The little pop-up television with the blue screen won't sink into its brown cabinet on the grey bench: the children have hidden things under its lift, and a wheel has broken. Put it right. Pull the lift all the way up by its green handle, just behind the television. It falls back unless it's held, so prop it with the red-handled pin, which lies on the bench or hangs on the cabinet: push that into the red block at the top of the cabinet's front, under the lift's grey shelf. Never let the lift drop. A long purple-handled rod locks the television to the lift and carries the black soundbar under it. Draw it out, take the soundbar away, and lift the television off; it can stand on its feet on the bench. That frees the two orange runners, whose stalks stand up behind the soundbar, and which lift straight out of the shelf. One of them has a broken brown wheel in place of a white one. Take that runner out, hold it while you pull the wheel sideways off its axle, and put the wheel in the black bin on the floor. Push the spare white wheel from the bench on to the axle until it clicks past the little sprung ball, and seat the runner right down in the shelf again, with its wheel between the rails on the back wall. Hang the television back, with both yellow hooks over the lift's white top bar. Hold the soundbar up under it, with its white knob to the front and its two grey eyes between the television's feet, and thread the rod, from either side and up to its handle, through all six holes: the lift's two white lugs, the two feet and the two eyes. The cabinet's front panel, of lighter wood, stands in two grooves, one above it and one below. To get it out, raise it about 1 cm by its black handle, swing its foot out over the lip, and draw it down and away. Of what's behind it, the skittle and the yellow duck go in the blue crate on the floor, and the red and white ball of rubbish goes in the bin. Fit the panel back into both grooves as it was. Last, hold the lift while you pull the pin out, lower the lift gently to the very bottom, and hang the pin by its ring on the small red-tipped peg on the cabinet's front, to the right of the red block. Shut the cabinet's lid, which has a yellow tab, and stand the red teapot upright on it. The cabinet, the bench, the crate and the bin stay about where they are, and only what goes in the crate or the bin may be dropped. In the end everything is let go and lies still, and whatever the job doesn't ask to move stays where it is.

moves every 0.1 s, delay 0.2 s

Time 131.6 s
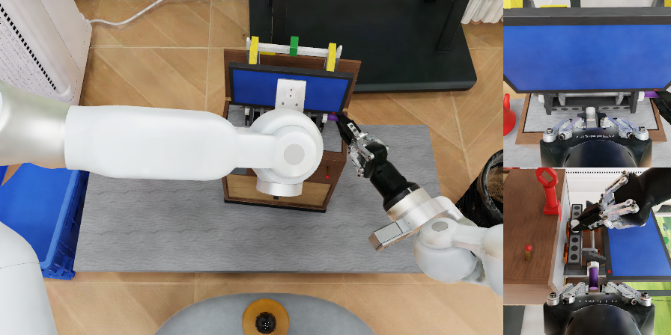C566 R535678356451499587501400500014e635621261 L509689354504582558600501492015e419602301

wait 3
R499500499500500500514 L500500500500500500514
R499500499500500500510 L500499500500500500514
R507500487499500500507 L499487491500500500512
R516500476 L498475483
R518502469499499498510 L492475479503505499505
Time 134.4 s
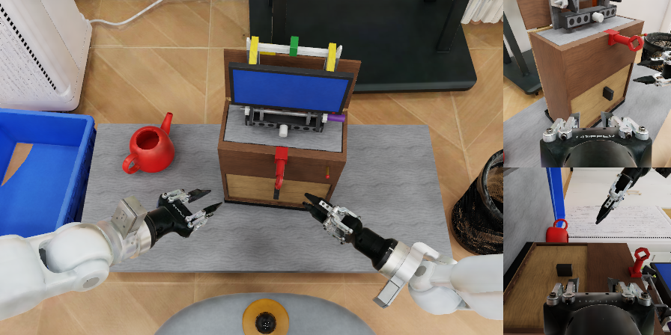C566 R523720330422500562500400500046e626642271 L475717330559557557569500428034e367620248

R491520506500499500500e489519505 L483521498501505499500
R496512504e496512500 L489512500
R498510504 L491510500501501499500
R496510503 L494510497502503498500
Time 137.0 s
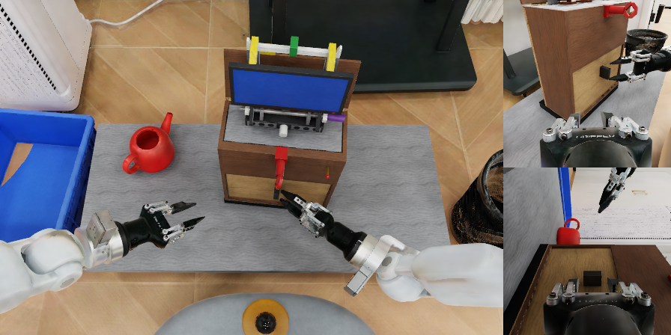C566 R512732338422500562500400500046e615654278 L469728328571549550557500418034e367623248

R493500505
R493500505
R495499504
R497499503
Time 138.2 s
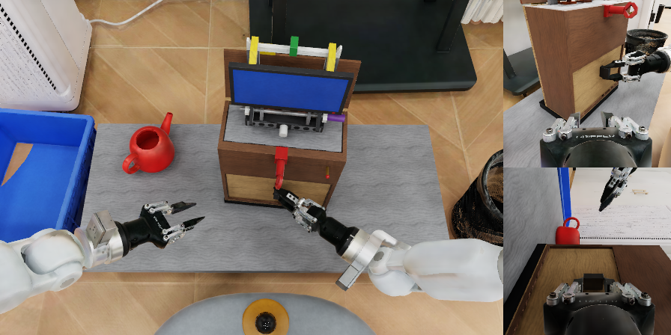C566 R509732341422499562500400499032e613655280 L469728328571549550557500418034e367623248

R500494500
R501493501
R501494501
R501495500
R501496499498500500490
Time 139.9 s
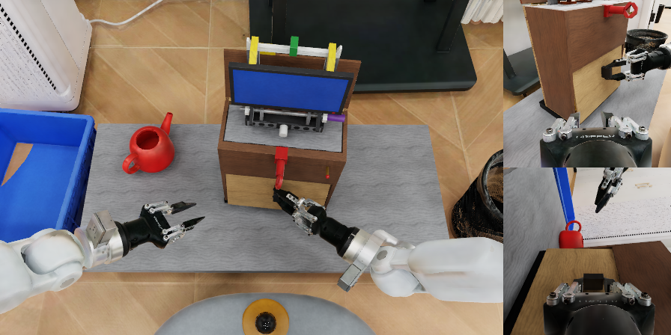C566 R508733339422506562501401511032e615653279 L469728328571549550557500418034e367623248

R500507499
R500506499
R500503497
R499501495
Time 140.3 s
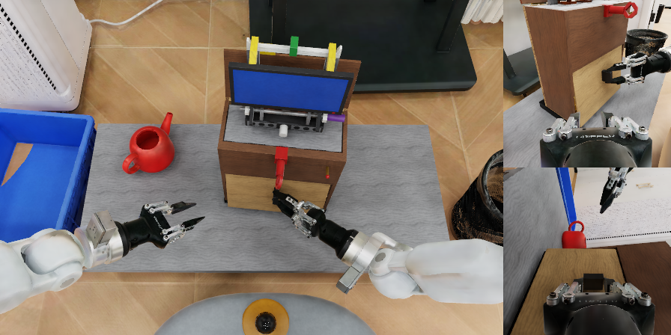C566 R508736339422506562501401511032e614654279 L469728328571549550557500418034e367623248

R499500494
R499499495e503503495
R500499498
hold
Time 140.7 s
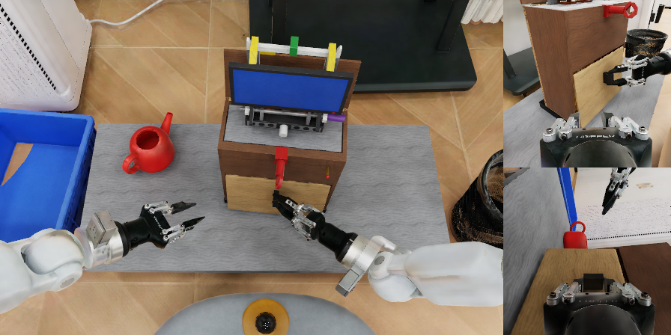C566 R508736337422506562501401511032e614655279 L469728328571549550557500418034e367623248

hold
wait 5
R498496486
R496492472499501500490
R502490465494502501490
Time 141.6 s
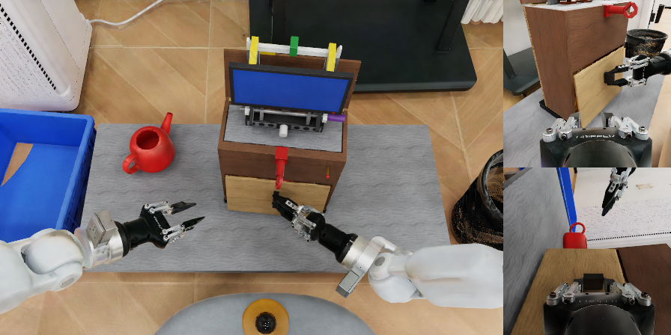C566 R508735336422506562501401510032e616655277 L469728328571549550557500418034e367623248

R508489467491503501490
R521491477490505500490
R527492482490507501490
R532494484490508501490e526485470
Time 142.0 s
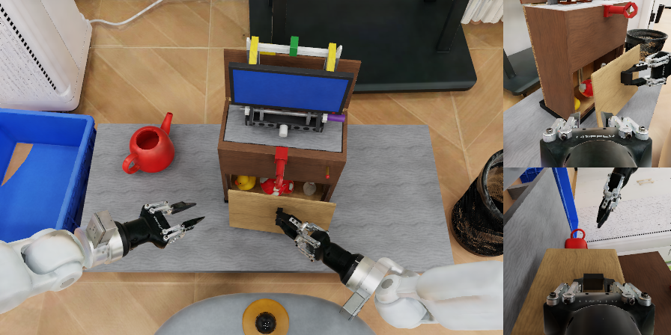C566 R512732324425512565502402520032e623651270 L469728328571549550557500418034e367623248

R531495483490508500490e525484468
R531495483490508500490
R530495483489508501490
R531495484489508501490
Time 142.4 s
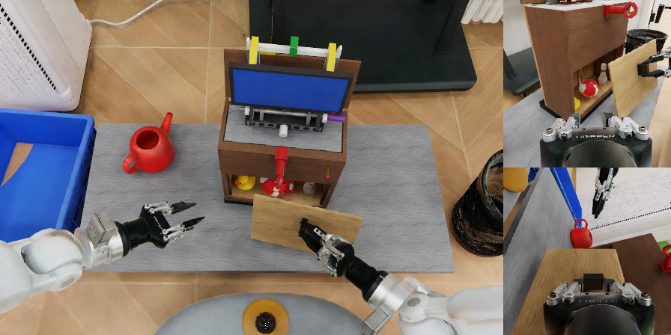C566 R526730317433521571506406533032e632643259 L469728328571549550557500418034e367623248

R532494485490508501490
R533496487490510501490
R534498489489511501490
R533500491488511503490e511482466
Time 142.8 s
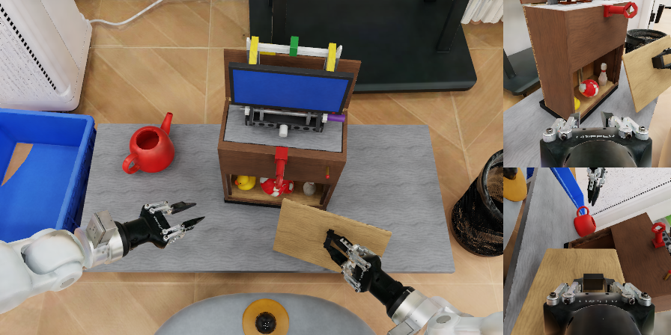C566 R540729311442531575512412546032e639635247 L469728328571549550557500418034e367623248

R534500494488513504490
R535503498488514504490
R533504499488514505490
R533505504489515505490
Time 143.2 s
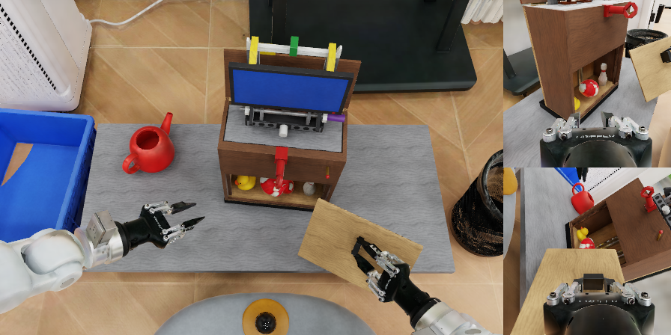C566 R554730308454542578525422557032e643628236 L469728328571549550557500418034e367623248

R531506506490515506490
R528507510491515507490
R527508512491516507490
R523509516492515509490
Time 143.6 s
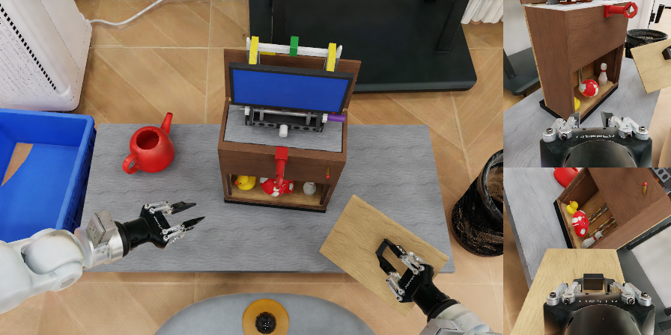C566 R568734310468552580546435561032e644624230 L469728328571549550557500418034e367623248

R520511519493513511490
R516513523494513512490 L514505502500498500500
R514513526495513513490 L527510505500497500500
R509514528497512514490 L538510503500498500500
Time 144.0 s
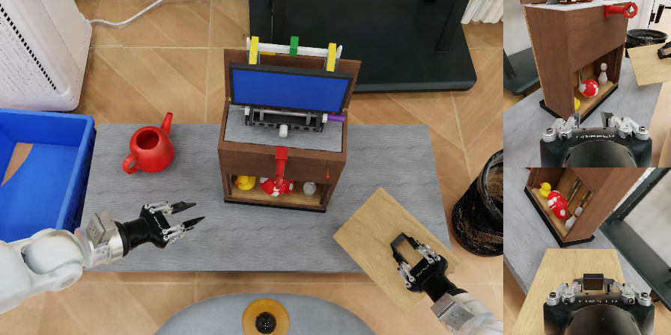C566 R578739316478557579568450554032e643626232 L469729329570550552559501419034e368624251

R508515529498512513490 L537510504500497500500
R506516528497512514490e495519516 L537511503499497499500
R506516529497512514490e495520513 L536511503499498499500e515522523
R507516529498512514490 L535511504500498500500e516524521
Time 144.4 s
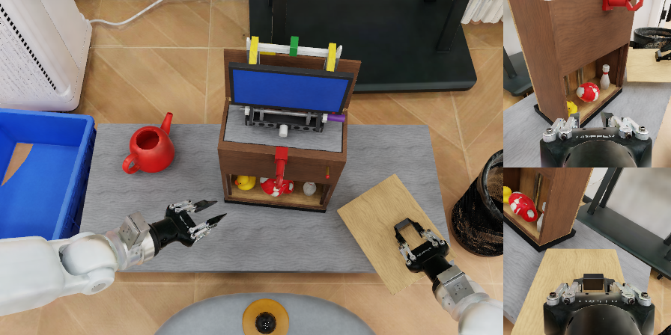C566 R581745327481556581585469542032e642631239 L483733331567550555563501422034e374630262

R505517528498512515490 L535511506500497500500
R506518528498512515490 L536511505500497499500
R505517528498512514490 L535511506500497499500
R503520519498507508490 L531511505499497500500
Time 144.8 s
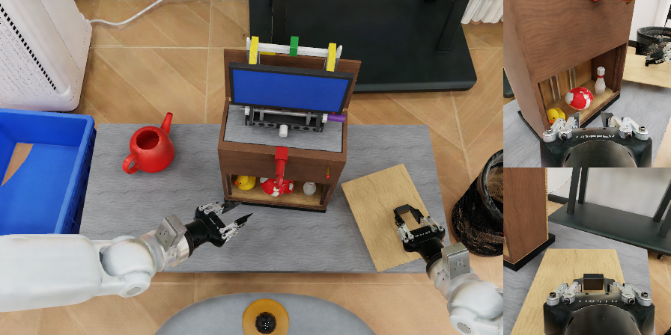C566 R584752339484555582596491525032e639638245 L497738333565549558566501425034e381638271

R499521509500502503490 L527509504500498500500e517521511
R500521503500501502490 L522507504500498500500e513519506
R499514500e497512498 L512504502
R499506500e500507494 L510502503
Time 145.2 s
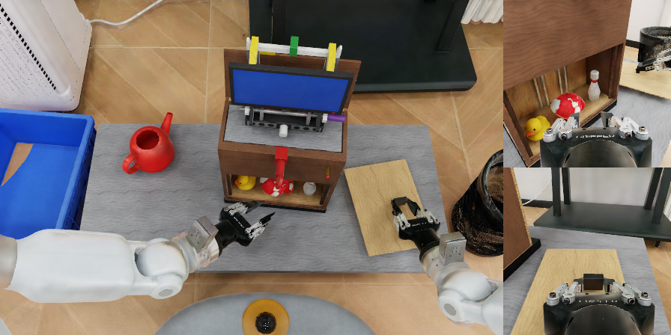C566 R585759344486554583598499518032e636644250 L507742335563550560569501427034e388645278

R499502500 L510504503500499500500
R499502499 L511504502
R498502500 L509503501500499500500
R498502500 L507502502
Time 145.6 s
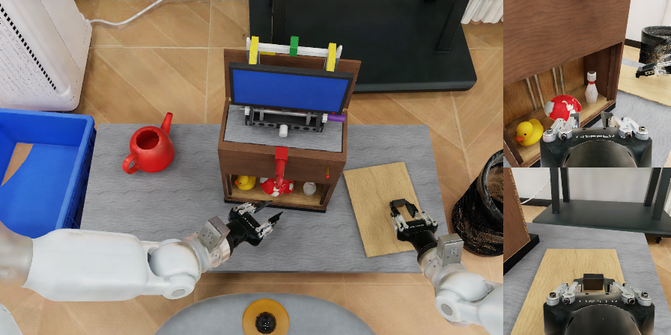C566 R585761344486554583598499517032e636647249 L512743336562550560569501428034e392649279

R498501500 L508502501500499500500
R497501500 L507503502
R497501500 L508503501499499500500
R497501500e500503496 L504502501
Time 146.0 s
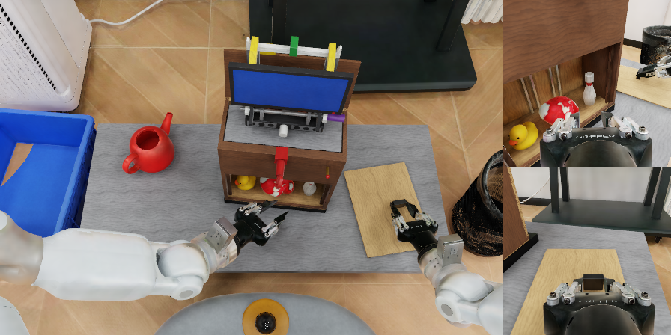C566 R586761344486554583598499517032e635647249 L514744336562550561570501429034e394651281

R498501500e501503495 L503499501
hold
hold
hold
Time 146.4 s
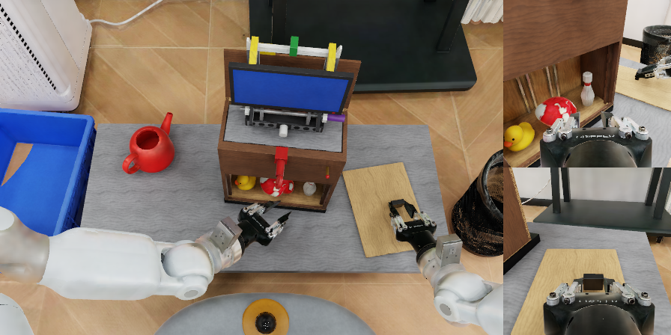C566 R585762344485554583598499518032e635648249 L515745337561550561571501429034e395651281

hold
hold
hold
hold
R500500500500500500515 L507489503505494496500
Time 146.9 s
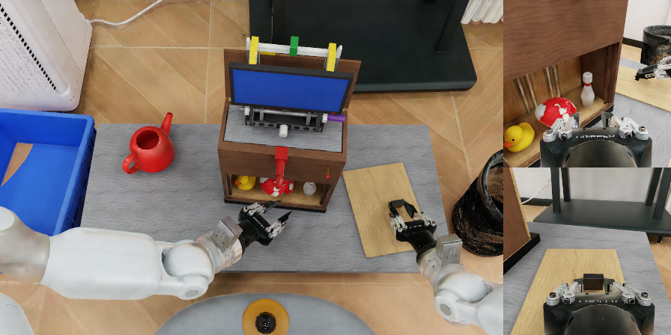C566 R585762344485554583598499518032e635648248 L515744337561550561571501429034e396652281

R500499500500500500515 L513477505509488492500
R500499499500500500513 L521480501508489491500
R500500499499500500505 L521485506507491492500
L518496515504495496500
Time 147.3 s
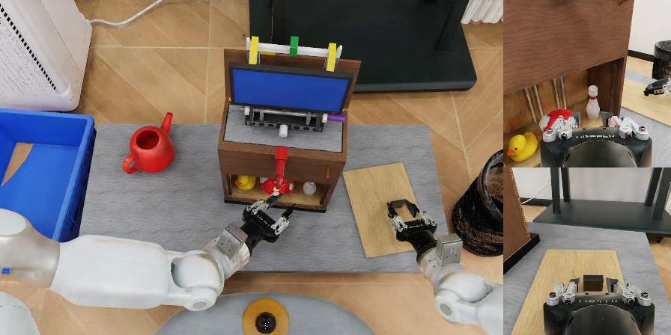C566 R585762344485554583598499518045e636648248 L519737339556538574580501440034e399657282

L517506521
R501497496 L514509525e514511503
R501496493 L512509522e512511500
R502496492 L508509518
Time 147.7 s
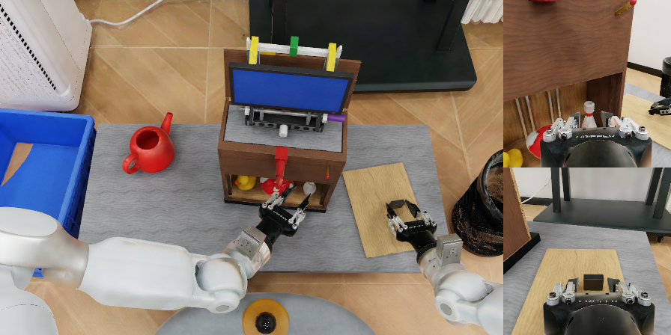C566 R585761343485555582598499518046e636648248 L526737347554534577582500443034e407663283

R500498494e502501491 L504505510
R501498493e503501490 L504504508
R501498492 L506505507
R501498492 L506504508
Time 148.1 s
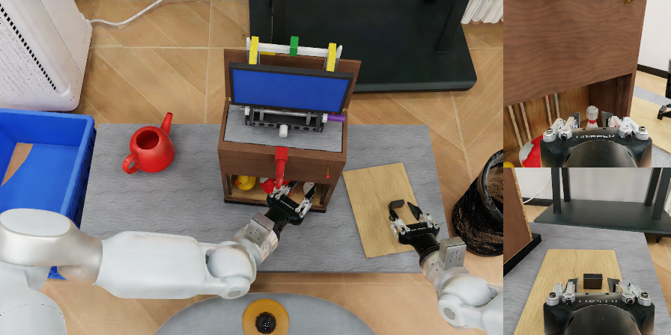C566 R585760341485555583598499518046e637646245 L529740352553534578582500443034e410666284

R501498494 L504504506
R501497494 L502503503
R501497493
R501498492 L500501500
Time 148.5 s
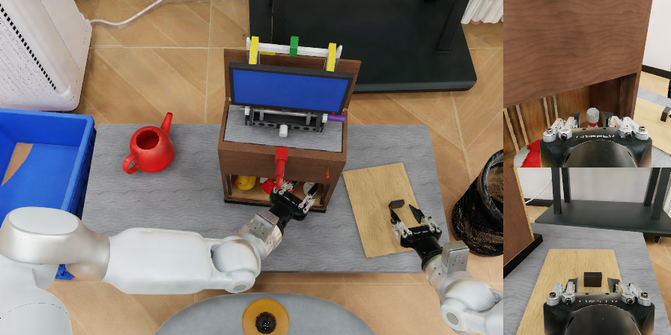C566 R586758339485555583598499518046e638645243 L531741354553534578582500443034e412667285

R501498492
R501500494 L501500500500500500465
R500501497 L501500500500500500465
R500501498 L500501500500500500476
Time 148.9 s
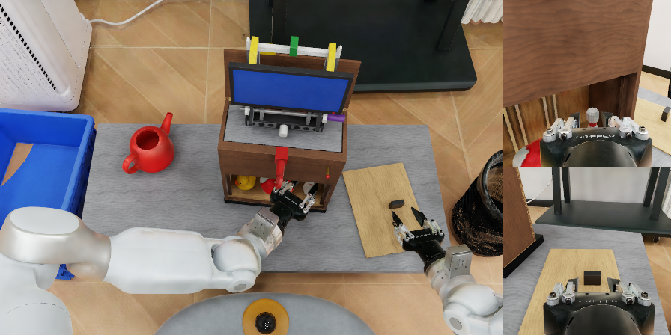C566 R586757337485555583598499518046e639644242 L531741354553534578582500443024e413667285

L500501500500500500481
L500501500500500500481
L500501500500500500481
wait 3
L498494498
L497487497
L489484489
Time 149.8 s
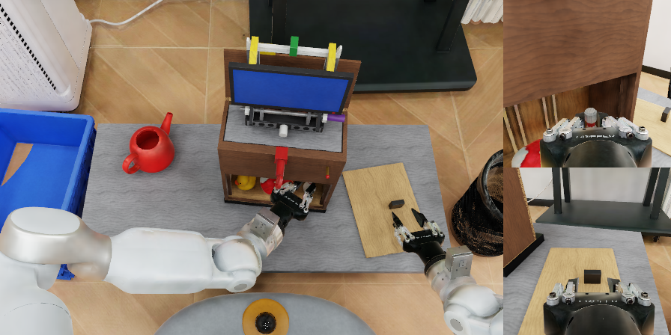C566 R586757336485555582598499518046e639644242 L531741354553534577582500443020e411666285

L483484482
L478489475
L478488474
L477488475e472494481
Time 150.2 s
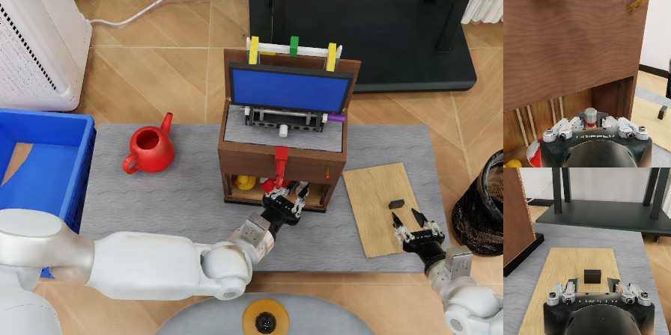C566 R586757336485555582598499518046e639644242 L524737348553534578582501443020e405664281

L477488476e472494478
L473492481
L470493487
L466496493
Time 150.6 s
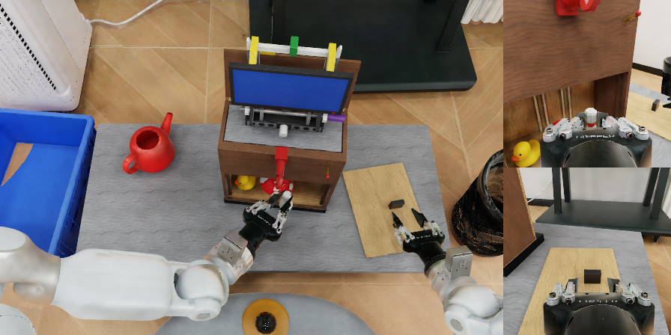C566 R586757336485555582598499518046e639644242 L513733339553534578582500443020e394660274

L465495497
Re500503495 L466495500
Re500504495 L466495500e477486475
L465495500e477486473
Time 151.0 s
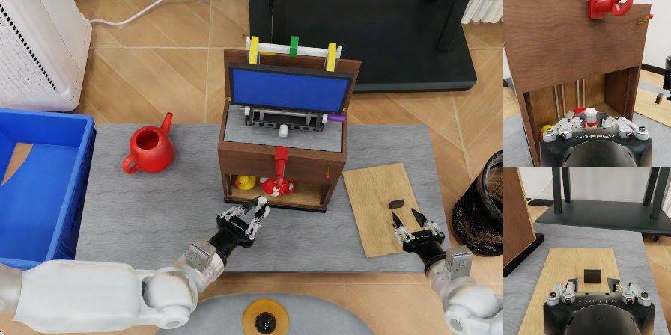C566 R586757336486555582598499518046e639644242 L499733337553534577582500443020e384654266

L464496500
L466496500
L466496500500500500490
L465496501
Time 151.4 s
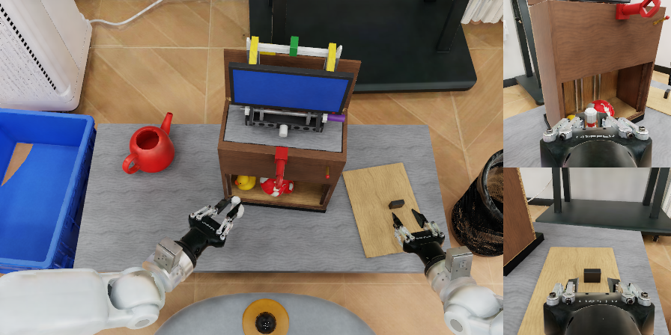C566 R586757336485555582598499518046e639644241 L485733336554534577582500443020e376648257

L463496503
L463497503500499501490e487487475
L463497503e489488475
L464497504
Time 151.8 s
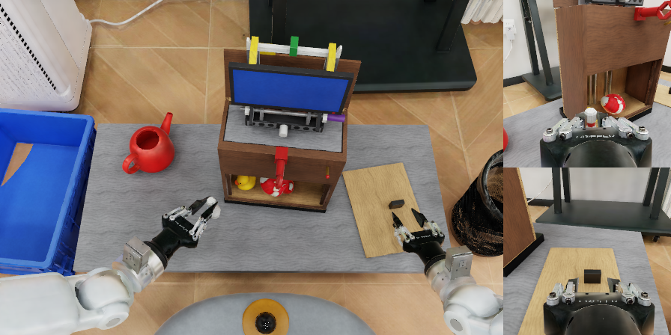C566 R586757336485555582598499518046e639645240 L470732336554535577582500443020e370641249

L464498504
L463498506501498501490
L463498507
L464498507501499501490
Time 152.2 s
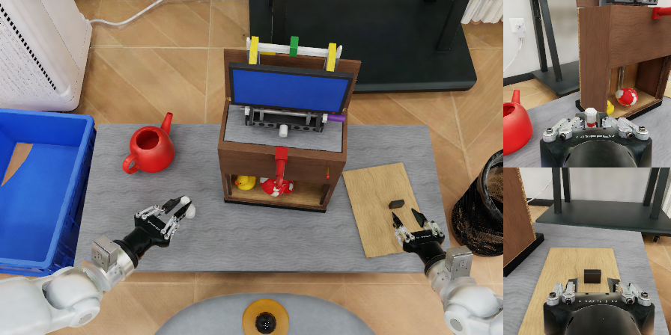C566 R586757336485555582598499518046e639645240 L456733337552536577583500444020e367637242

L462498509501498502490
L463497510e496494485
Re500503495 L464497510501499501490e497496486
Re500503495 L462499510501498502490
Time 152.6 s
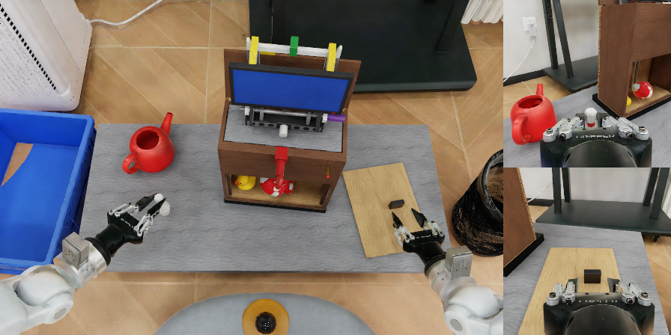C566 R586757336485555582598499518046e639645240 L442733339551536578583502445020e365633237

L462499510501498502490
R486498494499498500521 L464500510500498501490
R472494489497496500521 L463499512501498502490
R464493486496495500514 L464498514502498502490
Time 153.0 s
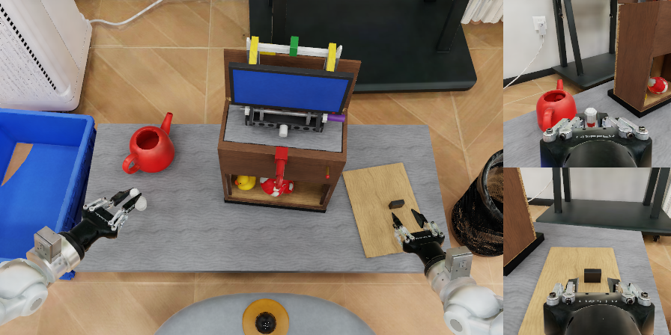C566 R585757335485555582598499519052e639645239 L427734341549538579584503446020e365632234

R465492487496495500524 L464499513501498502490
R465492487495495501521 L464499513
R465491487496496501515 L463499513501498501490
R466491488496496500517 L463500514501497502490e500506497
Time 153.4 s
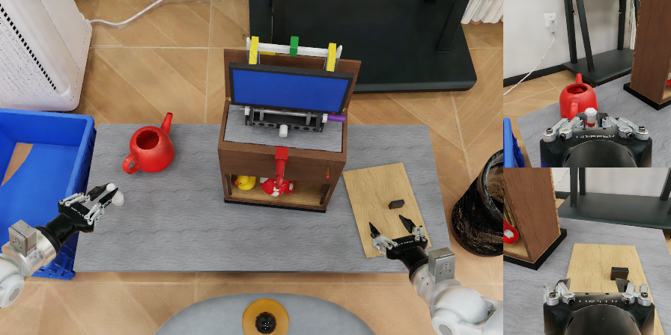C566 R571755329479561576597501526083e639644240 L414735345547539579585505448020e364631233

R463493486496495500514 L466501513501498502490e501507497
R462491488497495501509e498508498 L465502512
R462492487496495501500e497510498 L464504512501498501490
R463492490497496501500 L464504512500497502490
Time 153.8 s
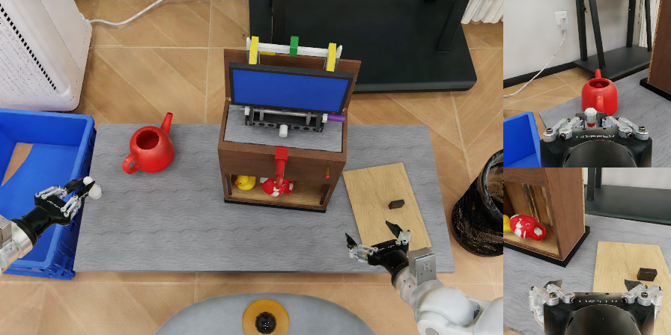C566 R558752324475566571595502532100e638645241 L400736350544539581586506450020e365633233

R462491492498496502500 L465505511
R461491494499496502500 L465505512
R462490498500496502500 L464505514501498502490
R461490501501496503500 L464506513501498502490e505517505
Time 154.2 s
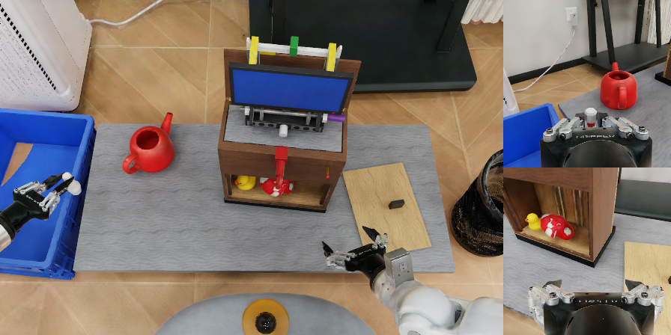C566 R544750320471568567593504537100e636650243 L386739354542540581587507451020e366637236

R462490503502497503500 L465506512501498501490e506520506
R463490509502499502500 L463507512500497501490
R464490514503500501500e482528509 L463507512
R471490521504502500500e481528508 L466505512500498502490
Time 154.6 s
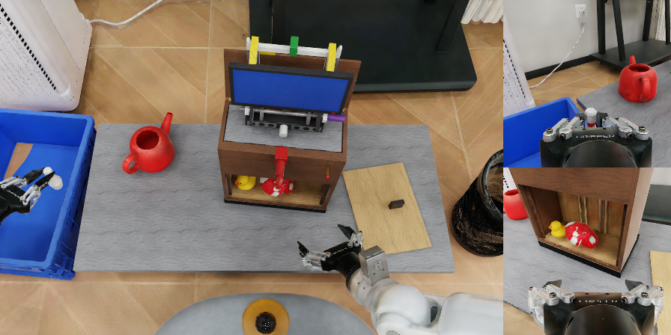C566 R529747321466567567591506540100e632657247 L373742358540541582588508453020e369644240

R481494521503504500500 L469504511501498502490
R487495519503504500500 L476502509e510520509
R493497511502503500500 L486500507e506513504
R495498511502502499500 L486500505500498501490
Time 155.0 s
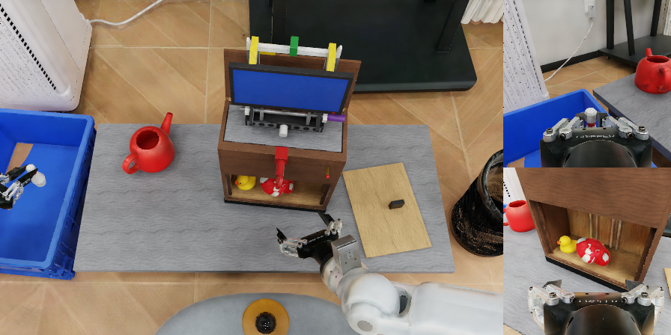C566 R520744328469563571593504537100e626665252 L362745362539541582588509454020e372651245

R495498512502502499500 L488500505
R494496513502502499500 L490499506
R496497511501502499500 L491498507
R497497510501502500500 L491498506
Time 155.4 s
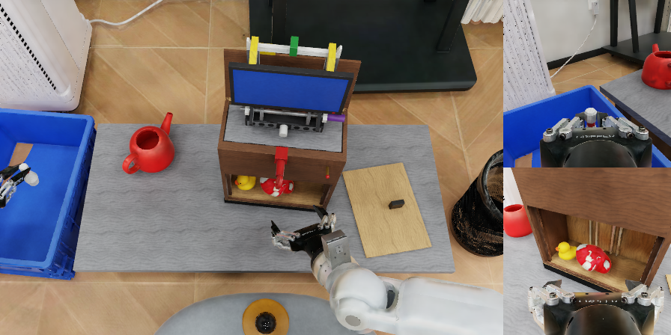C566 R518743331471562573593501535100e623668254 L357747362538543582589509455020e375656248

R497498509501502500500 L492498506501499500490
R497498509501502500500 L491498506
R497498509501502500500 L492497506
R499499506 L494497505e504505503
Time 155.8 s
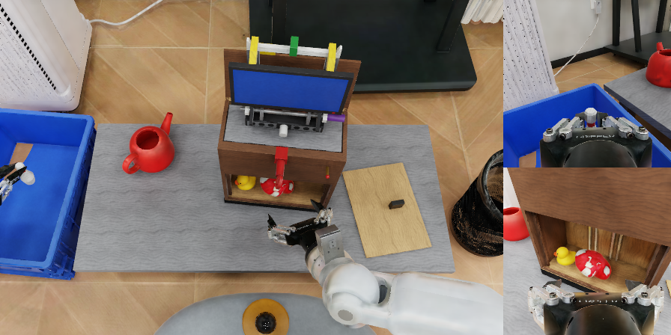C566 R516743334473562574594500534100e621670256 L355747363537543582589509455020e378659251

R500499503 L496496504e500501498
R501500502 L499496503e497498496
R501500502 L501498502e497498496
R501500502 L501499502
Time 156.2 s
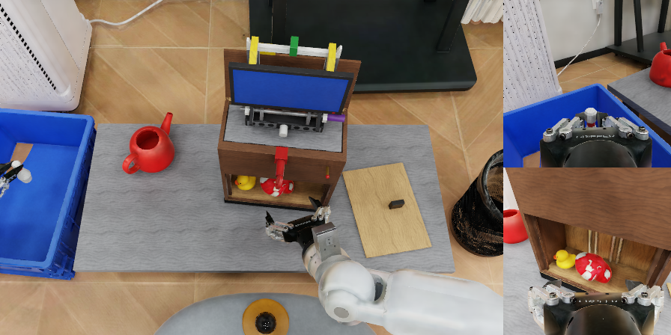C566 R516742335474561575594500533100e619671257 L353747364537542583589510456020e381662253

R500499502 L501498502
Le497497496
hold
hold
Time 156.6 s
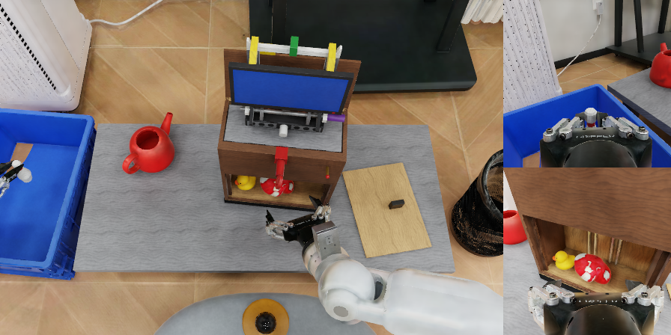C566 R516742336474561575595500533100e619671257 L353747364537542583589510456020e381662253

hold
hold
R497508510 L500500500500499500518
R494515521 L500500500500499500518
R493517527 L501501498500500500516
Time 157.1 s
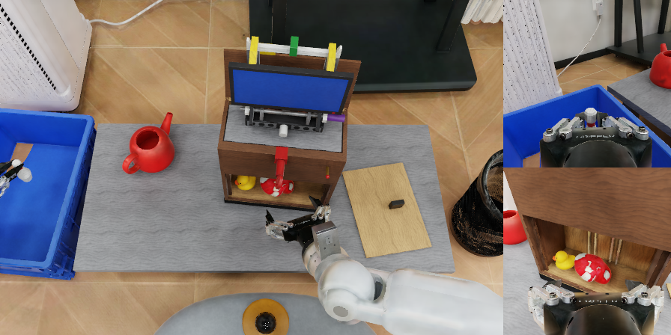C566 R515743337474561575594500533100e618672257 L353746365536542584589510457021e380661253

R494515527 L501501499500500500506
R496510517
R497508514
R496508514
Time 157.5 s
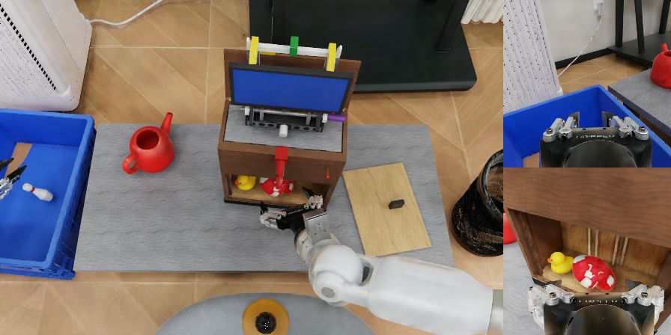C566 R513750346474561575595500533100e613675261 L353746364536542583589510456036e380661252

R496507515
R497505512e492507501
R498502507e495506499
R499503505
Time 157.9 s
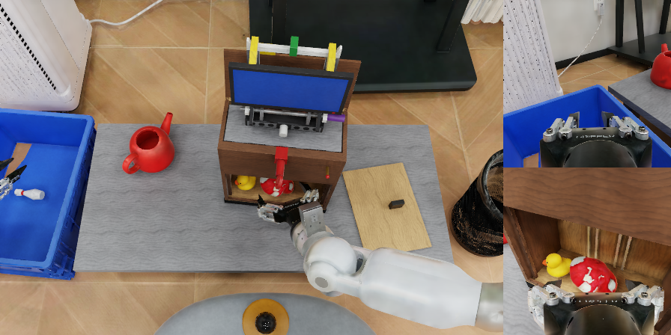C566 R511753351474561575595500533100e610677263 L353746364536542583589510456036e379661252

R498504505
R498504506
R498503507
R498502508
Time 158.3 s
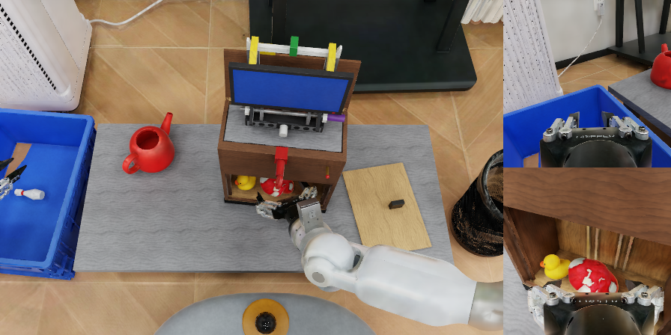C566 R511755352474562574595500532100e609678263 L353746364536542583589510456036e379661252

R498500506
R499499504
R499499502501500500460
R499499502501500500460
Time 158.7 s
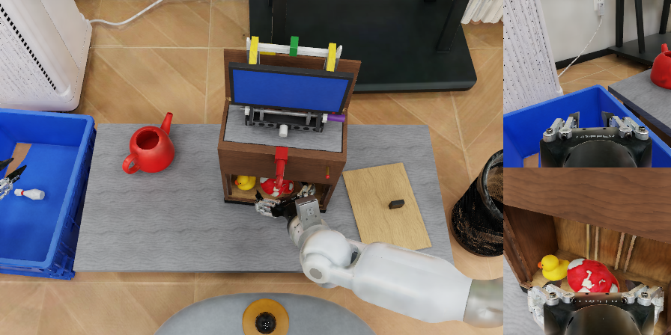C566 R511756354474562575595500532100e607678263 L353746364536542583589510456036e379661252

R499499501500500500460
R500500500500500500460
R500501500500500500460
R500501500500500500460
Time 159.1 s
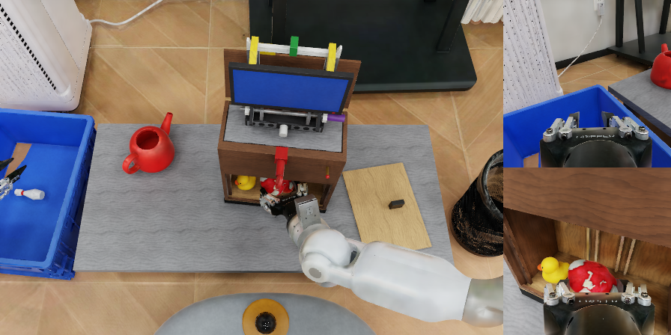C566 R510755355474561575595500532070e607679264 L353746364536542583589510456036e379661252

R500501499500500500460
hold
R501494498
R501488496
R507486486500498500460
